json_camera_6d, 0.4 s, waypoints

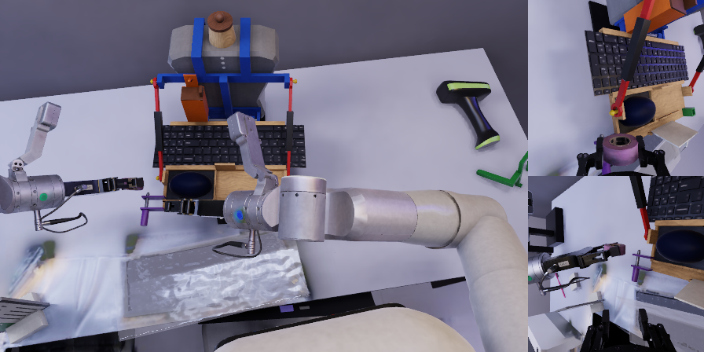R -143 56 635, -76 4 65, 65 15 75, 36. L -271 16 732, 62 -7 78, 77 -13 -62, 40. Camera 848, 0 -39 -92
{"right": {"position": [-0.143, 0.056, 0.635], "rotation": [0.067, -0.988, 0.138, 0.648, 0.148, 0.747], "gripper": 0.036}, "left": {"position": [-0.271, 0.016, 0.732], "rotation": [-0.141, -0.990, 0.028, 0.774, -0.128, -0.620], "gripper": 0.040}}

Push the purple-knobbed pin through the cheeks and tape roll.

{"right": {"position": [-0.184, 0.079, 0.662], "rotation": [0.124, -0.973, 0.196, 0.605, 0.230, 0.763], "gripper": 0.036}, "left": {"position": [-0.291, 0.045, 0.750], "rotation": [-0.174, -0.969, 0.175, 0.769, -0.245, -0.590], "gripper": 0.000}}
